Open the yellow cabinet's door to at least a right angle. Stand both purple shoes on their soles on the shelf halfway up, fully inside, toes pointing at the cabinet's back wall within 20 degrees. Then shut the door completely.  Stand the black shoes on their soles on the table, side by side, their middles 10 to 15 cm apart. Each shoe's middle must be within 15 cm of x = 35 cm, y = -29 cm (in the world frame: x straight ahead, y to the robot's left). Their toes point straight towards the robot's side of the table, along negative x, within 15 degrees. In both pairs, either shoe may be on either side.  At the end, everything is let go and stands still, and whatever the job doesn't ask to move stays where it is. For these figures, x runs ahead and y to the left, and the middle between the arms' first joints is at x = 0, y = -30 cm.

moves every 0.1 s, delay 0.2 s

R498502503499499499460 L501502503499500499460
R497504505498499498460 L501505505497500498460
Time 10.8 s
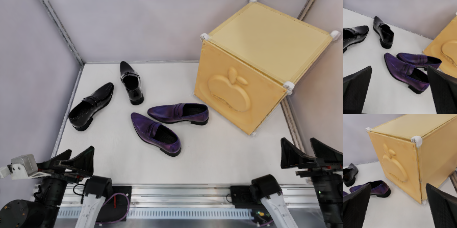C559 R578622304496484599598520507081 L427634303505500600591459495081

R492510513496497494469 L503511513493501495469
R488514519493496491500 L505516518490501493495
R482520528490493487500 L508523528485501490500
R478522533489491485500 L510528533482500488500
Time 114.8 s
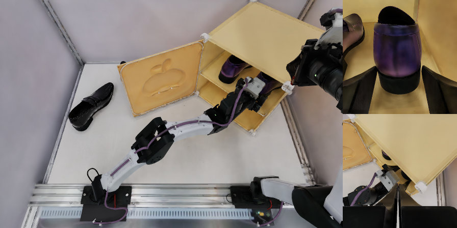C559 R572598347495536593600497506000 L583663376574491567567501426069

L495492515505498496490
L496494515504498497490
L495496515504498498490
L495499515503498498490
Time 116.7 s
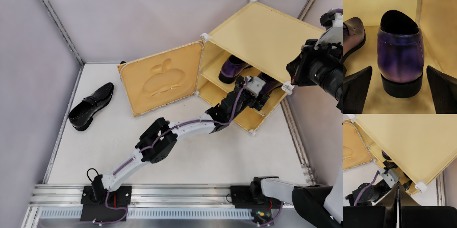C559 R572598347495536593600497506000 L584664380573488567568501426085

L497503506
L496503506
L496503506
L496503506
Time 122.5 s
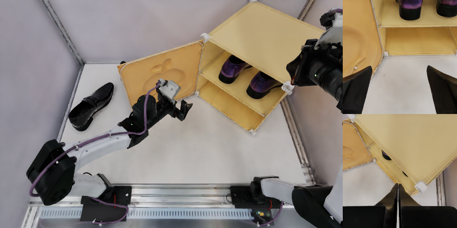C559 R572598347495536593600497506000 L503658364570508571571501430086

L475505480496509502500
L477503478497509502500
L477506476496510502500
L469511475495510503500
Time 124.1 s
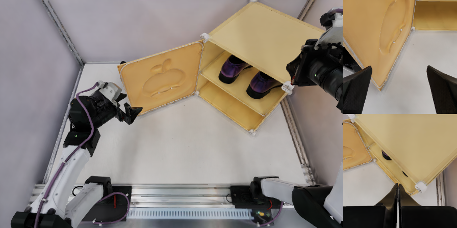C559 R572598347495536593600497506000 L451659359565518574575500434086

L481494497495517500500
L486495498496517500500
L493497506496517500500
L500497513497516500500
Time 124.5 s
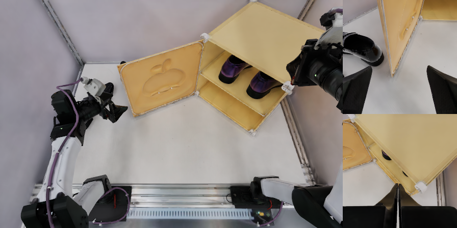C559 R572598347495536593600497506000 L438659364567524571573498432086

L508496508498515498500
L518495512499512498500
L529492516500510498500
L529489515501509498500
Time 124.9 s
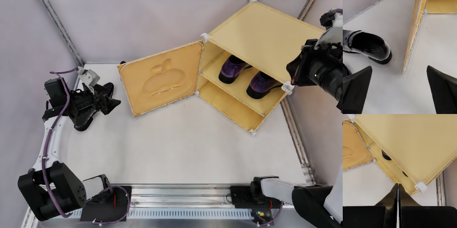C559 R572598347495536593600497506000 L436661371570528566569498428086

L539491513501507498500
L545495507500505498500
L540493503500504497500
L541493490500504497500
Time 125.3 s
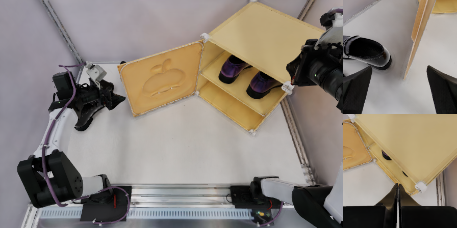C559 R572598347495536593600497506000 L444660376572529563566500425086

L539493480500502496500
L537495476499503496500
L540492466500504496500
L536491463501503497500
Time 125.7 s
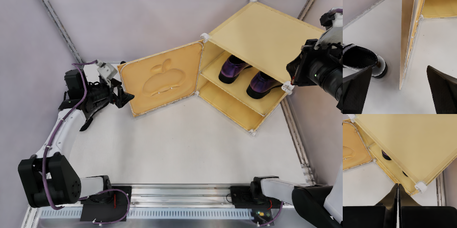C559 R572598347495536593600497506000 L452661374572529563566499425086

L537497458499503497500
L539498455498504497500
L539500455498503496500
L538503454497503497500
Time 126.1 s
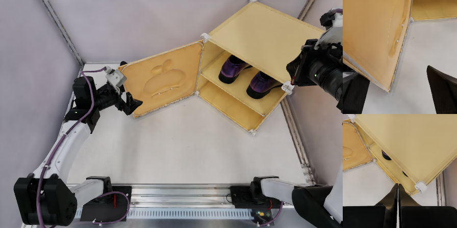C559 R572598347495536593600497506000 L460658365572527563565502424086

L528505465496502497500
L527503467496501497500
L527507465495501498500
L534511457494502499500
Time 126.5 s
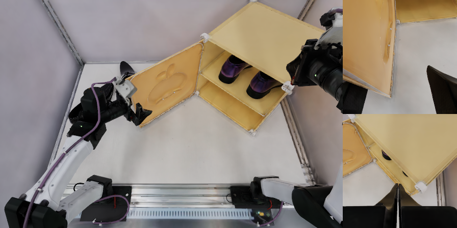C559 R572598347495536593600497506000 L469657355573526563565502424086

L531509451495502499500
L524509450495500499500
L516511455494499499500
L508512453494499500500
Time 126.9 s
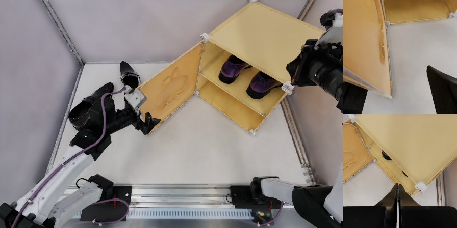C559 R572598347495536593600497506000 L478657344575526561563503422086

L503513453494499500500
L500515454494499501500
L497514457494499501500
L495515465494499502500
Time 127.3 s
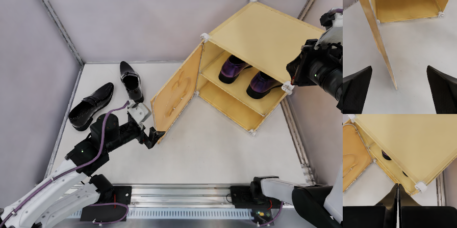C559 R572598347495536593600497506000 L481656329575524561562503422086

L494516470494499502500
L495518477494499503500
L496517479495500502500
L497515481496500502500
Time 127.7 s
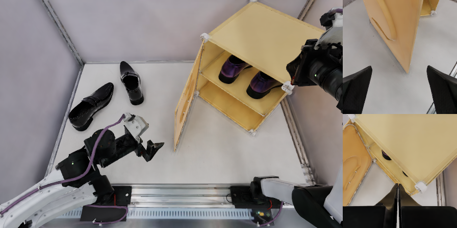C559 R572598347495536593600497506000 L479656322574525562564502423086

L498514483496501501500
L502506487497502500500
L506501492498504499500
L507500492498504499500
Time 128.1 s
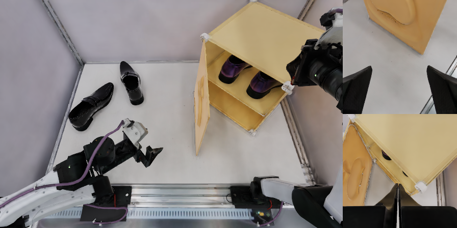C559 R572598347495536593600497506000 L479657320573525564565503424086

L507500491498505499500
L507499491498505498500
L506497491498505498500
L506497491499505498500
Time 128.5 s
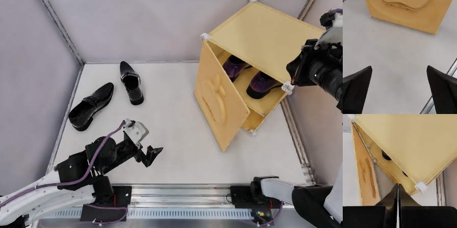C559 R572598347495536593600497506000 L479658320572526564565503424086

L506497491499505498500
L506497490499505497500
L506497490499505497500
L506497490499505497500
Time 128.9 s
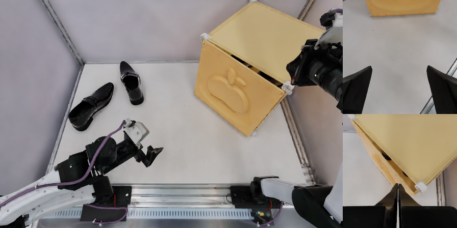C559 R572598347495536593600497506000 L479658320572527564565503424086

L505497491499505497500
L506497490499505497500
L505497491499505497500
L505497491499505497500
L505497492499504497500
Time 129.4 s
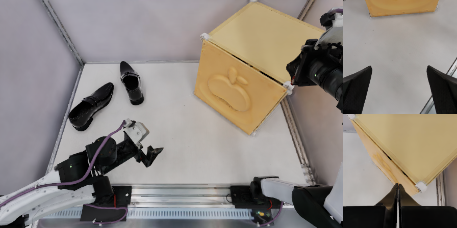C559 R572598347495536593600497506000 L479658320573527563565503424086

L504497492499504497500
L504497492499504497500
L505497492499504497500
L505497492499504497500
L505497492499504498500
L505497492499504498500
L505497492499504498500
L504497493499504497500
L504497493498504498500
L504497494499503498500
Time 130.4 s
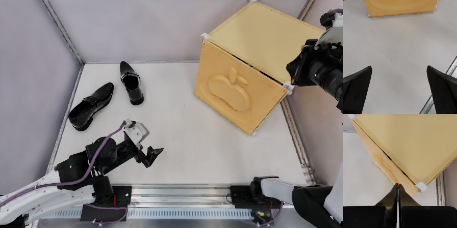C559 R572598347495536593600497506000 L479658319573526563564503423086

L503497494499503498500
L503497494499503498500
L503497494499503498500
L503497494499503498500
L503497494499503498500
L503497494499503498500
L503497494499503498500
L503497495499503498500
L502497496499502498500
L501498497
L501498498
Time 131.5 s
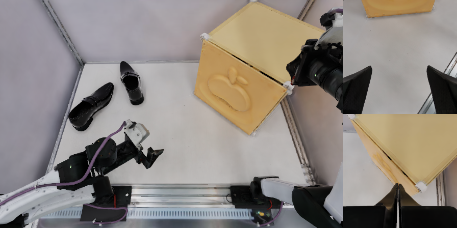C559 R572598347495536593600497506000 L480658319574526561563502422086

L501498498
L501498499
L501498499
L501498499
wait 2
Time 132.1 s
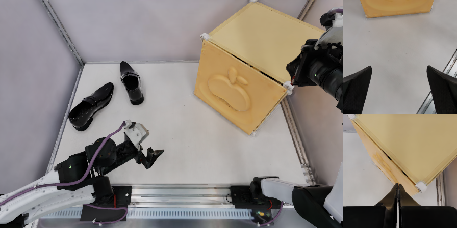C559 R572598347495536593600497506000 L480657318575526561563501422086

L497498502499499499489
L494498505499496499489
L486498510497492499492
L480498515496487499500
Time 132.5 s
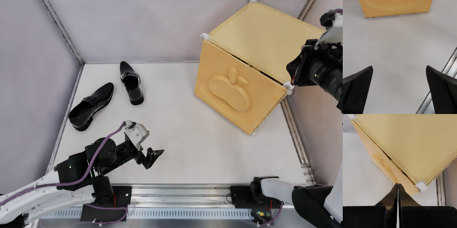C559 R572598347495536593600497506000 L480657318575526560562501422076

L470498520494482499500
L464498522493479499500
L458503523491475500500
L455507523490473500500
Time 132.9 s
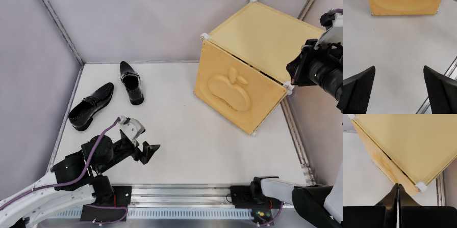C559 R572598347495536593600497506000 L475656322568527568571496430075

L454513522489473501500
L453515522489472502500
L454516521488472503500
L456516520488473503500
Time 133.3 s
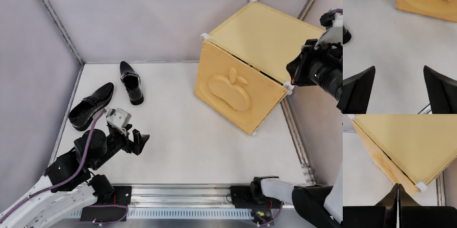C559 R572598347495536593600497506000 L461657330546533582588489455075

L456516520487473503500
L454517519487473503500
L454515518488473502500
L455513516489473502500
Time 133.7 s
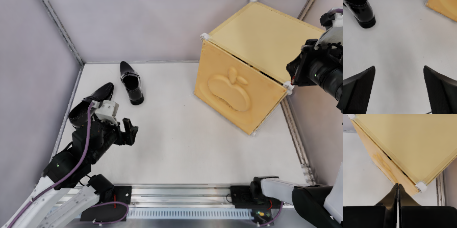C559 R572598347495536593600497506000 L450660336526542587597486478075

L455512516490474501500
L454512516490474501500
L452511517490473501500
L453511517489474501500
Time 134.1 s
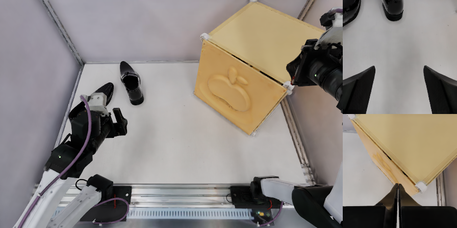C559 R572598347495536593600497506000 L437663342503550586599485505075

L453510517489474500500
L451511516489474500500
L463508509493480500500
L464507508493481500500
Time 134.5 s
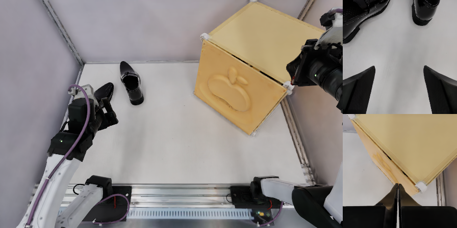C559 R572598347495536593600497506000 L424666349483559579594486531075

L462507508493480500500
L466504507494482501500
L460506508493480501500
L459510508491479501500
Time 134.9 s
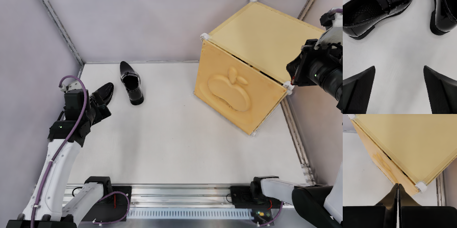C559 R572598347495536593600497506000 L414668353469565569586488550075

L465505506494482501500
L459506506493479501500
L459508505492479501500
L463505504493481501500
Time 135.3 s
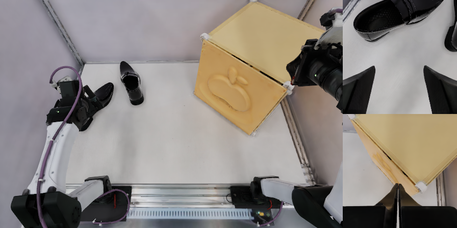C559 R572598347495536593600497506000 L406671357461570560578490562075

L458507504492479501500
L457509501491478501500
L462507500491481501500
L458511499491480501500
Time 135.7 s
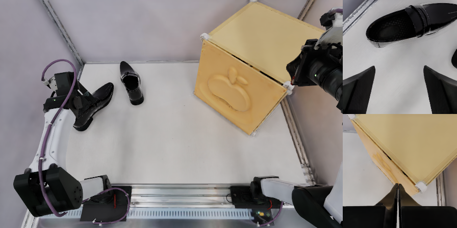C559 R572598347495536593600497506000 L396672362453573550566492575075

L459514496490481501500
L467511494492484502500
L467514495493486502500
L473514494495489503500
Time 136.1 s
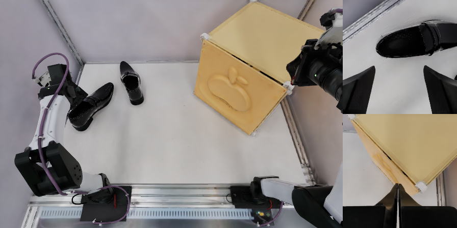C559 R572598347495536593600497506000 L385675366447576537552495585075

L472512497496490503500
L475514496497492503500
L480512495497494503500
L485511494497496503500
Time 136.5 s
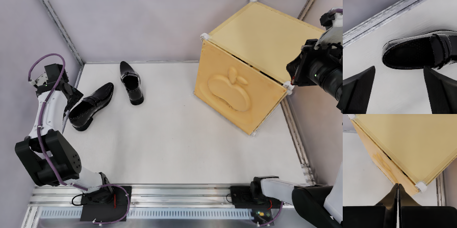C559 R572598347495536593600497506000 L380680366445577531546498589075

L488513491496497503500
L489517489495497502500
L490520487494498502500
L491520486493498501500
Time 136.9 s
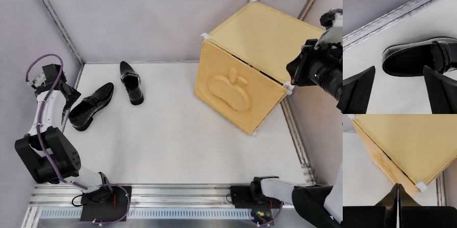C559 R572598347495536593600497506000 L378679367444576532545496589075

L494517485493498501500
L496513483493498502500
L496512483494499502500
L496512484494499502500
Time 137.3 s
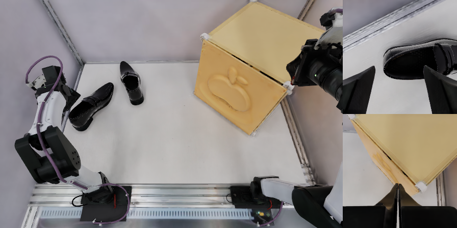C559 R572598347495536593600497506000 L377681367443576531544496590075

L496509486494499502500
L495506487495498502500
L495505487495498502500
L495505487495498502500
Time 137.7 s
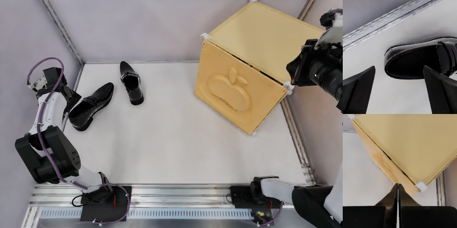C559 R572598347495536593600497506000 L377683366444577530544498590075

L495505487495498502500
L495505487495498502500
L495505487495498502500
L495505487495498502500
L496505488496499502500
L498505491496500501500
L500502493
L500500495
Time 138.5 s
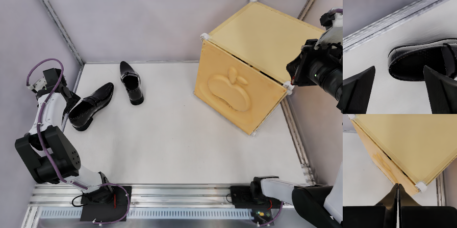C559 R572598347495536593600497506000 L376684364442577527543501590075

L500500495
L500500495
L500500495
L500500495
L500500495
L500500496
L500500496
L500500497
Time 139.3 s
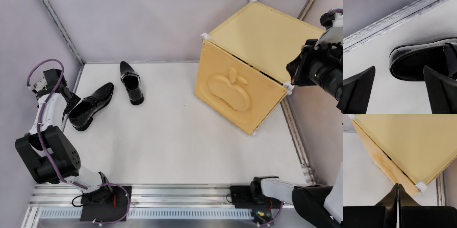C559 R572598347495536593600497506000 L376684364442577527544502590075

L501500497
L501500498
L501500498
hold
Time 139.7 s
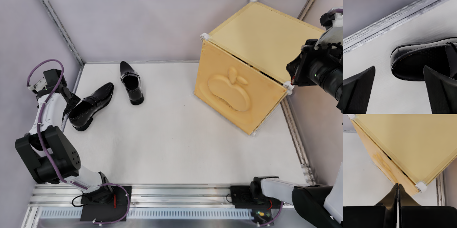C559 R572598347495536593600497506000 L376684363442577526544502590075

hold
L499502499
L499504499
L497510500
L495513501
L494519504502500500500
L493523507504500500500
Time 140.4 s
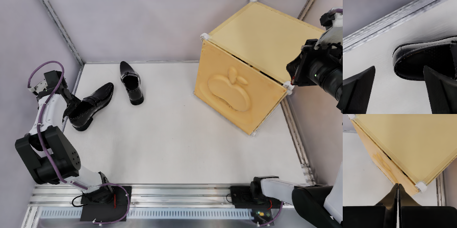C559 R572598347495536593600497506000 L376688361442578524543505590075

L494526510504501500500
L496528511504501500500
L497526513504502499500
L498525514504502499500
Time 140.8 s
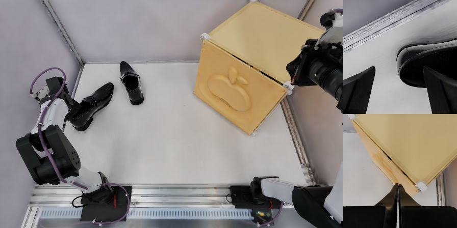C559 R572598347495536593600497506000 L375693359442578523542505590075

L498520513503502499500
L499515513504502499500
L500510512503502499460
L500509511503501498460
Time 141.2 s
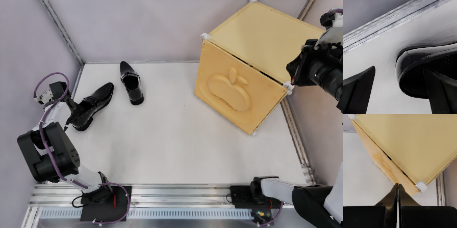C559 R572598347495536593600497506000 L374699360441577524543504590070

L501508510502501498460
L502510505500501498462
L502510504499501498467
L501510503499501498469
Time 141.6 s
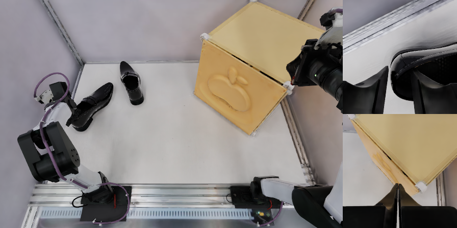C559 R572598347495536593600497506000 L374698362441576527543501590032

L501510503499501498469
L501510503499501498469
L500493511506500499490
L498475519513499499490
L498457520516498500490
L497439521520498500490
L499423517522498500490
L498426522523498501490
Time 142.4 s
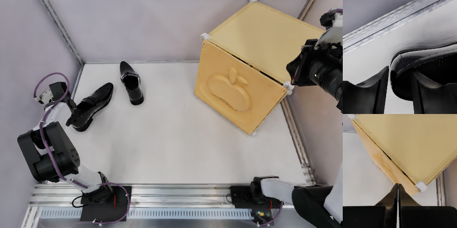C559 R572598347495536593600497506000 L374697360442577526543502590031

L499419521525497500490
L503420517524498499490
L507417511522499497490
L506429512521499498490
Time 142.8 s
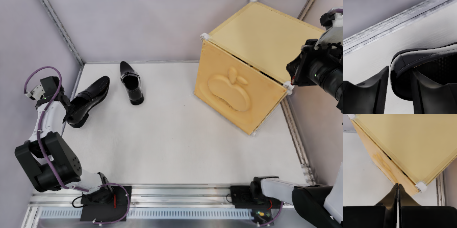C559 R572598347495536593600497506000 L374684360442575531542496591031

L511430514521503498490
L515433514520506497490
L526436516518513496490
L533434519519519496490
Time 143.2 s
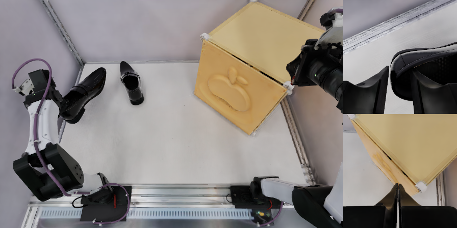C559 R572598347495536593600497506000 L376672357443575534542491590031

L542437521519525497490
L548442523519529497490
L554447525518532497490
L557450526517533497490
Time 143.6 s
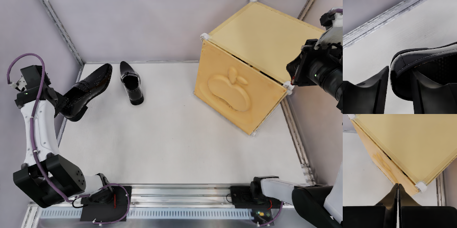C559 R572598347495536593600497506000 L386662356454576546557486581031

L557452526517533497490
L557452526518533497490
L559456525518533497490
L560458524518533497490
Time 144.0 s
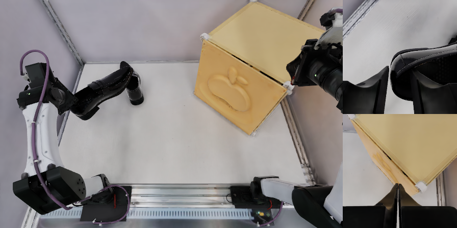C559 R572598347495536593600497506000 L399659358471577556577484562031

L562462525517533497490
L563467524516533497490
L563473525515533496490
L563478525514532496490
